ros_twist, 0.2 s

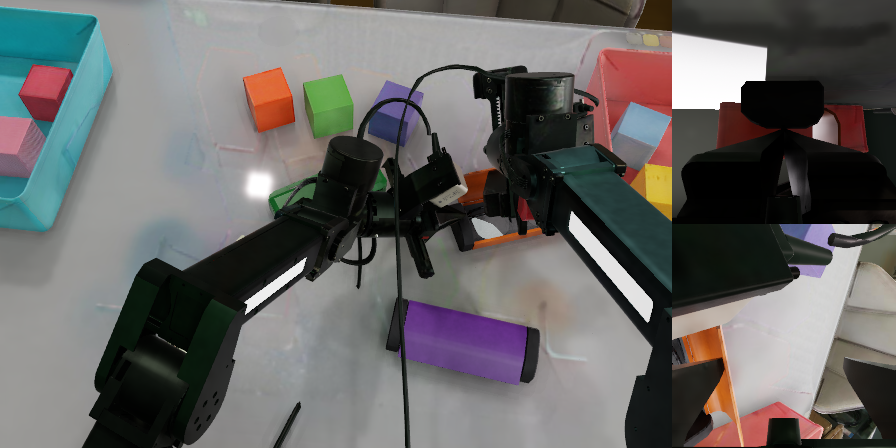R 632 -151 124, 72 8 -69, 67 21 72, 97. L 555 -119 45, 28 -87 -40, 95 30 0, 0. Camera 137 2 762, 48 4 -87, 8 -100 0

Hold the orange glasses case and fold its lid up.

right_twist: {linear: {x: 0.036, y: 0.008, z: -0.013}, angular: {x: 0.00, y: 0.00, z: 0.00}}
right_gripper: {position: 0.097}
left_twist: {linear: {x: 0.000, y: 0.000, z: 0.000}, angular: {x: 0.00, y: 0.00, z: 0.00}}
left_gripper: {position: 0.000}
